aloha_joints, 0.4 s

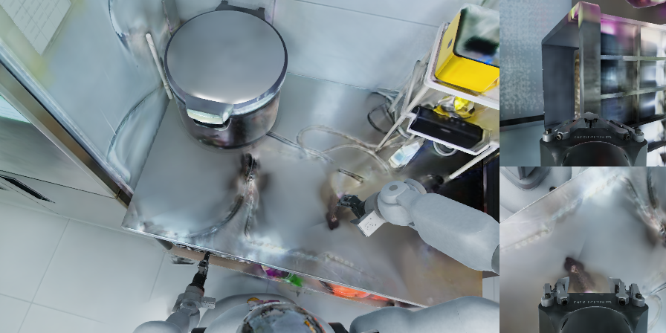R joints -84 -53 26 128 26 8 -26, 353 -271 750, 21 17 -96, 74 61 27, 63. L joints 80 -72 5 -45 64 6 -39, 336 191 252, 87 -24 -43, -41 12 -90, 0. Camera 65 41 1821, 39 -2 -92, -3 -100 1
[1.398, -1.264, 0.084, -0.781, 1.116, 0.100, -0.675, 0.00, -1.469, -0.931, 0.457, 2.232, 0.448, 0.135, -0.458, 0.62]

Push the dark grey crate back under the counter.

[1.410, -1.259, 0.083, -0.795, 1.116, 0.103, -0.676, 0.39, -1.469, -0.931, 0.457, 2.232, 0.448, 0.135, -0.458, 0.63]
